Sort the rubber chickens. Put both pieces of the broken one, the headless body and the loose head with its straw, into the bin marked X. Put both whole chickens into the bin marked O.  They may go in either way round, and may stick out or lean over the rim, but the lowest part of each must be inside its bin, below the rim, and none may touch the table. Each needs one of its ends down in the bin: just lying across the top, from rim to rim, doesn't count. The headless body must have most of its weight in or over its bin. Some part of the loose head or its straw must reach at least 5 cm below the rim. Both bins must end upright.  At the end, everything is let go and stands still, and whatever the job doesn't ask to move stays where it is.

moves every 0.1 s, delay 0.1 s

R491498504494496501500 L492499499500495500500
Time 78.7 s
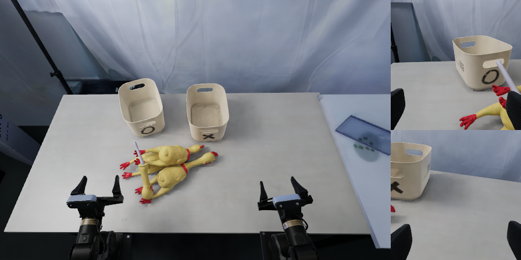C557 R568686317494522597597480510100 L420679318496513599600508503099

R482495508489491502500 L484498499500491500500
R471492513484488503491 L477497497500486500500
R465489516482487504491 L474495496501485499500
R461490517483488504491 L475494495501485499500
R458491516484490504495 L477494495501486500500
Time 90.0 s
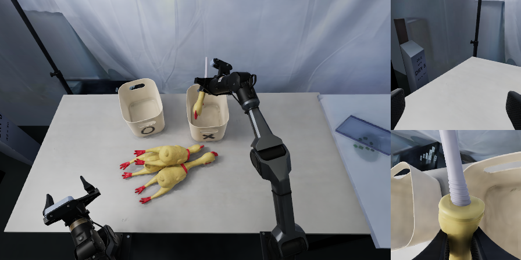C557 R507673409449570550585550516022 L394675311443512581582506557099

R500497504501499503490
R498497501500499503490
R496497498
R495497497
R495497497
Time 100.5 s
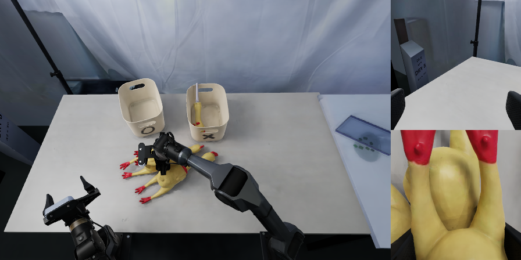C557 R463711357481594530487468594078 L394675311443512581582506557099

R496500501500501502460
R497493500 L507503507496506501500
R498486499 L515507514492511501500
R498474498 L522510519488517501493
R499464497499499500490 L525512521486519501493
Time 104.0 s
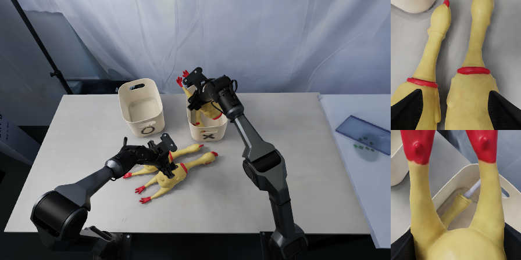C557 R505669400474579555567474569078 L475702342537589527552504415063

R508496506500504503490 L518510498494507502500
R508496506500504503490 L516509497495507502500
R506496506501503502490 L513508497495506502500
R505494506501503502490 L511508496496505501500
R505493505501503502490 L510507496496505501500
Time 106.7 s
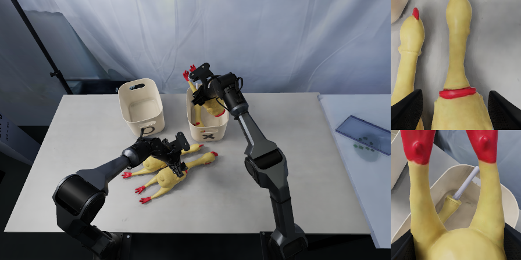C557 R509669404475578557573477564078 L484706342536592515541498409063

hold
hold
hold
R501514503498500500490 L502506501
R502529506496501501490 L505511502
R502534508495501501490 L506512503
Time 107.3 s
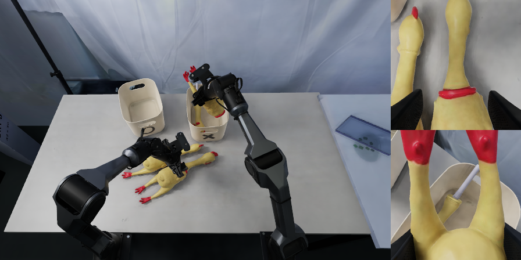C557 R509671404475578557574477564078 L484707342536592514541498409063

R501539509495501501490 L509515506
R500543509494500501490 L511517508501499498500
R499547509494500501490 L512518508501499497500
R498549509494500500490 L512518508502499497500
R498548509495500500490 L512517508502499498500
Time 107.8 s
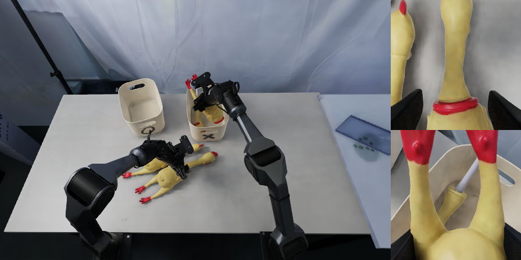C557 R510686407474582552575483564078 L487715343536593512541497409063

R499544508495500500490 L511516508
R499533506497500500490 L508511507
R500528505497500500490 L507506507502499498500
R500524504 L507503508502499497500
R500522504498500500490 L507502508502499498500
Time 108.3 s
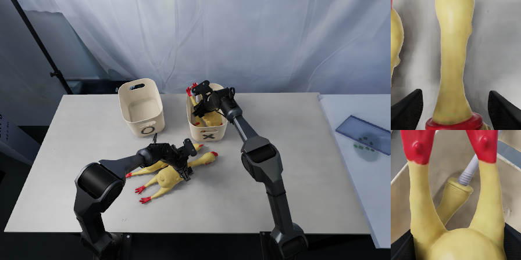C557 R509700409474584548576487564078 L489722343536593512540496409063

R500521503 L506501507502499498500
R500519502497499500490 L506500507503499498500
R500517502 L506499507503499498500
R500515502 L505499507502499498500
R500513502 L504499507
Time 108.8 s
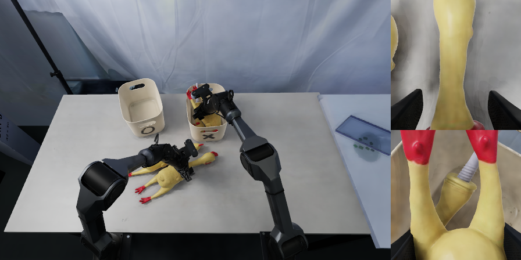C557 R509706410474585546576488564078 L490724344536592512540496408063

R500511502 L505499507502499498500
R499509502499500500490 L504498507502498498500
R500508501499500500523 L504497507502498498460
R501508500498500500523 L504496507502499499460
R500506500499500500518 L504496506502499499460
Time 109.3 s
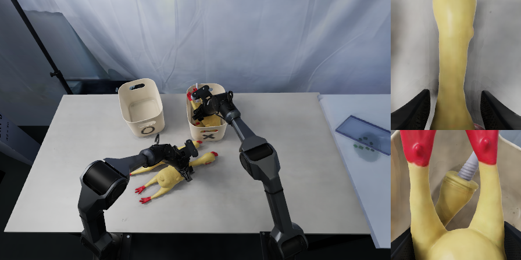C557 R509708410474585546576489564097 L491725344537592512540496409034

R500505500 L503496506502499499466
R500506500 L502497505502499499471
R500506499 L502498504502500499473
R500505499 L501498504502501499473
R501504500 L501498503502501500473
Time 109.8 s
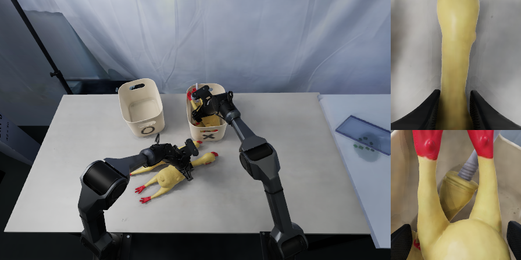C557 R509709410474585546576489564099 L491724344537592512542495409027

R501502500 L501499503
L500499503
L500499502
hold
hold
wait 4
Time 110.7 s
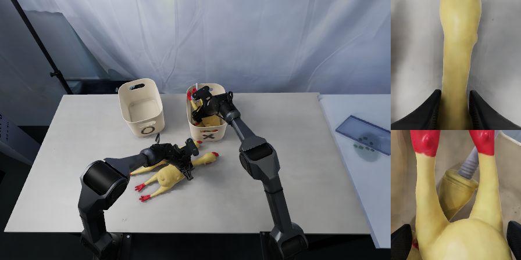C557 R509710410474585545576489564099 L492724345537592514541497409025

R502485496
R504471493
R503472493
R506456490 L500484500
R509443486 L500468500
R519437477501503501500 L496448501500497499490
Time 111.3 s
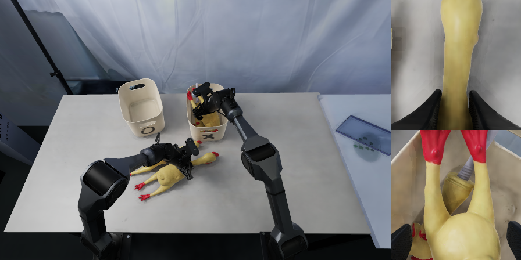C557 R510698408473585545575490565099 L492721346537592514539499408024

R527436471502506502500 L492434500500493497490
R534445464504509503500 L482432505500487496490
R539455460504511504500 L473434510501482495490
R535465464505510504500 L470448514501481495490
R532471470507509504500 L471459515501481495490
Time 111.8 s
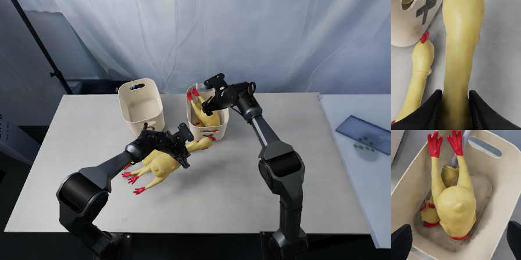C557 R523676393474582551582491557099 L486696351538589525552501415024

R529475473507509504500 L473467515500482495490
R520483481505506503500 L481477510499487496490
R519482481506506503500 L481479512500488496490
R522481478507507503500 L479479515501487495490
R525478473508508504500 L476477520501484495490
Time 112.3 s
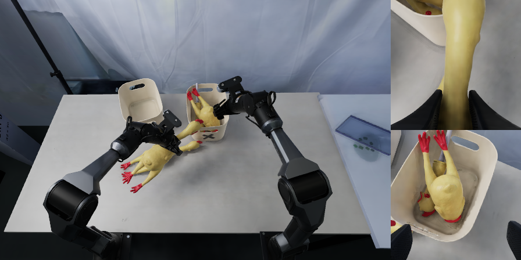C557 R532668383475577559587491548099 L478687358536587534567501426024

R519482481506507503500 L482481514501487495490
R520482481507507503500 L481481515501487495490
R522482477507507504500 L479482518501486495490
R526479473509508504500 L475479523502484495490
R519482480507506503500 L481484517501487496490
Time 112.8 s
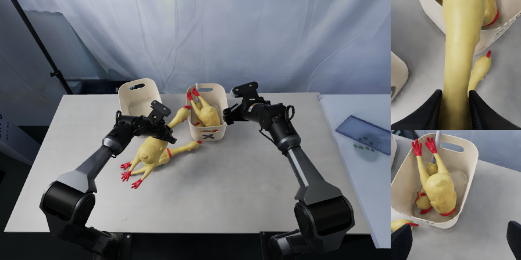C557 R540660372477570568592493539099 L471680367533584544579500439024

R519482480508506503500 L480486518501487495490
R522483476508507503500 L477487522501485495490
R525481473509508504500 L474486526501483494490
R517485482507506503500 L471484529502482494490
R509492492504503501500 L471483530503482493490
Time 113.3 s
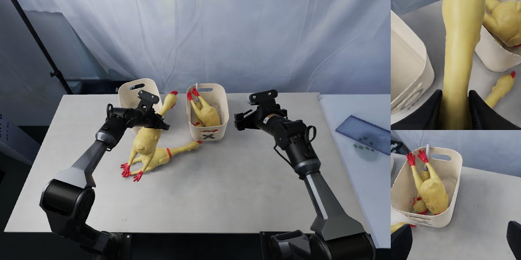C557 R548652363480561576595495530099 L462675378528581552589499454024

R504498498 L472484529503483493490
R503501499 L471484530504482493490
R502501499 L470483531504482493490
R502500499 L471483530504482493490
L470482529504483492490
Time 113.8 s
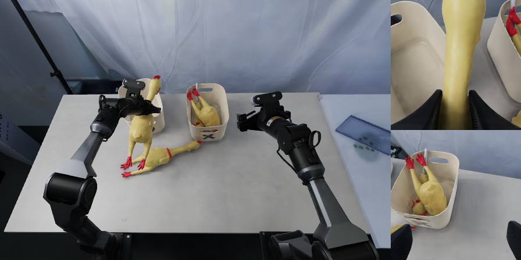C557 R548652363480561577596495529099 L452670390521577561596495473024

L470482529505482492490
L471483528505483492490
L470482528505483492490
L469480528506482492490
L470481525505483492490
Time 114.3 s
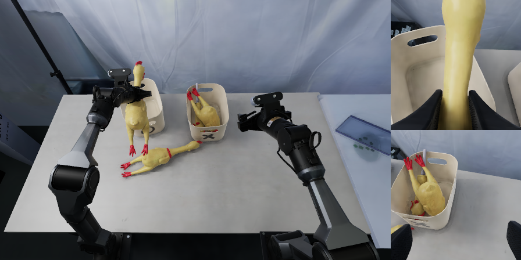C557 R549652362481560577596494529099 L440663404511571570599488496023

L470480524506483492490
L469479524506483492490
L471481520505484492490
L470480520505483492490
L469478520506482491490
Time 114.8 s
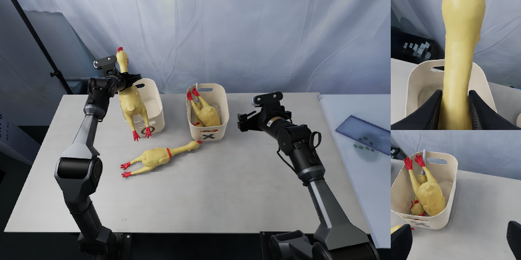C557 R549652362481560577596494529099 L430657415502564576597481514023

L473481516506484492490
L473481515507485492490
L474482513507486492490
L475483512506486492490
L480487507504489494490
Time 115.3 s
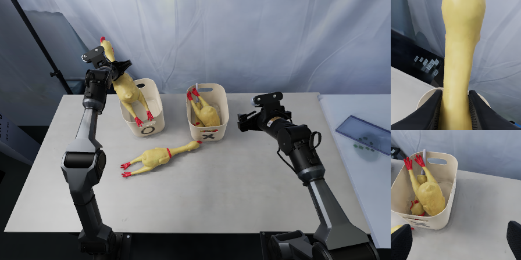C557 R549652362481560577596494529099 L419650425490557582590470532023

L483489505504490495490
L485489504504491495490
L486489503504492495490
L487490502504493495490
L487491501504494496490
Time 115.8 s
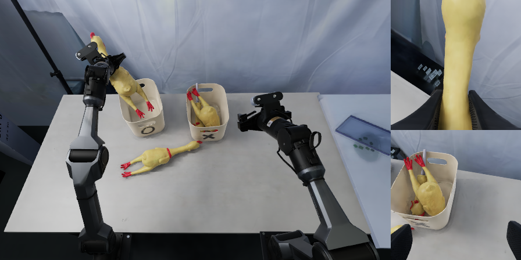C557 R549652362481560577596494529099 L414647428484553583585465539023

L488491501504494496490
L488491502504494496490
L489490502504494496490
L491491500503495496490
L493493498502496497490
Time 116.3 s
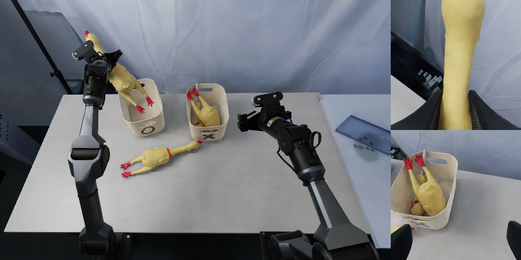C557 R549652362481560577596494529099 L411645430481551584582462542023

L495495497501497497490
L496495497501498498490
L496495497501498498490
L496495497501498498490
L496495497
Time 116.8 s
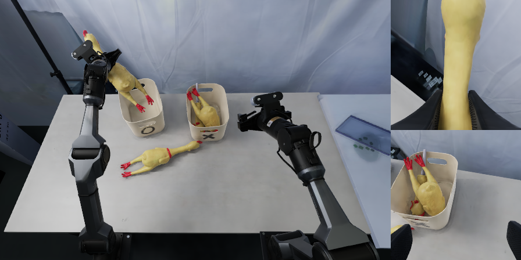C557 R549652362481560577596494529099 L411645431480551584581461543023

L498495497
L499495498
L500496498
L500496499
L500498499
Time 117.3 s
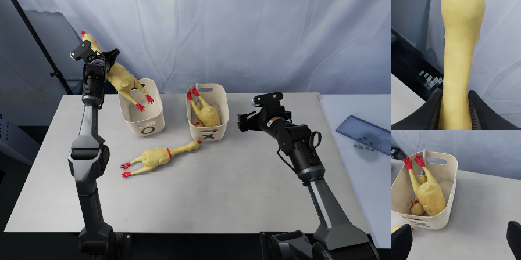C557 R549652362481560577596494529099 L410644430480550584580460544023

hold
hold
hold
hold
hold
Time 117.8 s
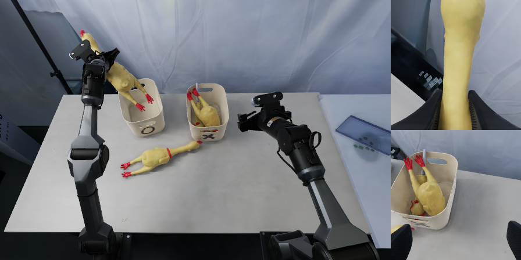C557 R549652362481560577596494529099 L410644430480550584580460544023

hold
hold
hold
L503514504497500503490
L505528508494501506490
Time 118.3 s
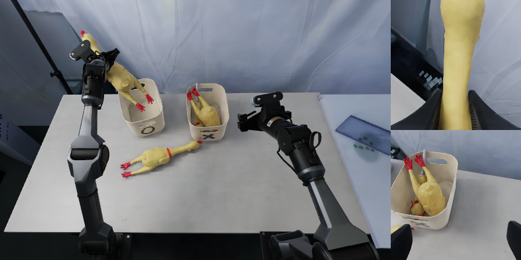C557 R549652362481560577596494529099 L410645430479550584581460544023

L507536510493501507490
L510545512491502508490
L513549514491503509490
L512549514491503510490
L510537511493502507490
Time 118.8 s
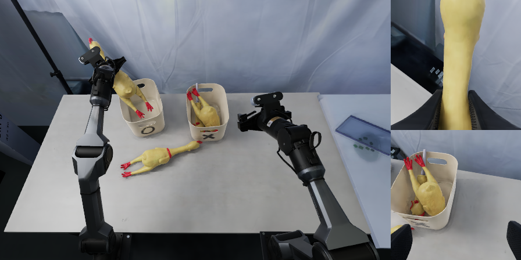C557 R549652362481560577596494529099 L411660434474556579585474546023

L509537510493502508490
L509539510493503509490
L509539510493503509490
L509534509494503508490
L509531508494503507490
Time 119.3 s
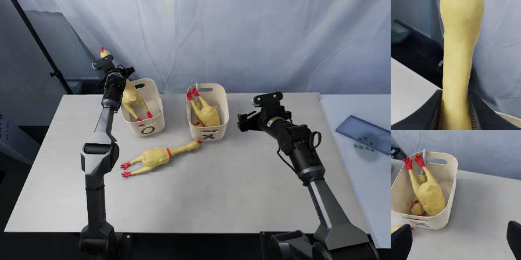C557 R549652362481560577596494529099 L413675437470560574588487546023

L508524507496503506490
L507519505497502506490
L507516504497502505490
L507516504497502504490
L507515503497502504490
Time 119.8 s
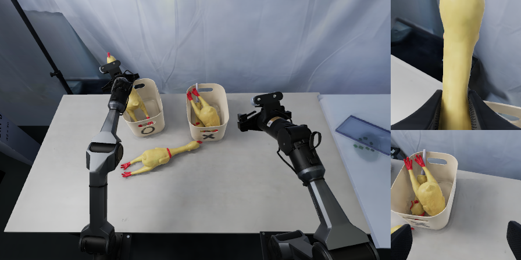C557 R549652362481560577596494529099 L414682439468560573589494545022

L506513503497502504490
L506511503497502503490
L506511503497502503490
L506511501497502503490
L505510499497501502534
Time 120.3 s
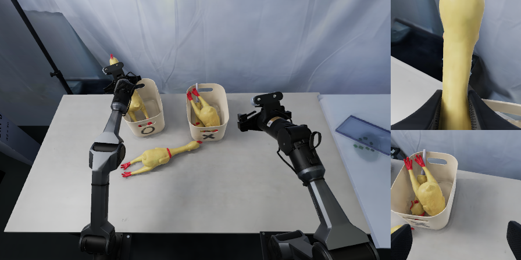C557 R549652362481560577596494529099 L414686440467561572590497543022

L505508499497501502534
L505507499498501502526
L505507499498501501507
L505508499
L505508498
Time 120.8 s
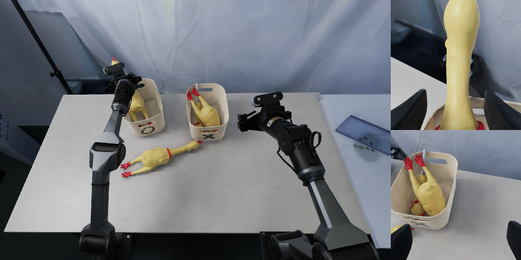C557 R549652362481560577596494529099 L414687440467560573590499543055

L504507498
L503505499
hold
hold
hold
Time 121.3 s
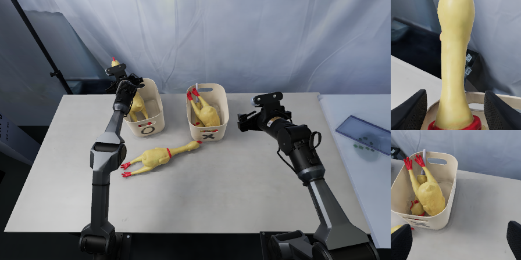C557 R549652362481560577596494529099 L416688440467561572591499542055

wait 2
L499502499
L499502500
L499503500
L505489488
L510476477
L518460466500501500500
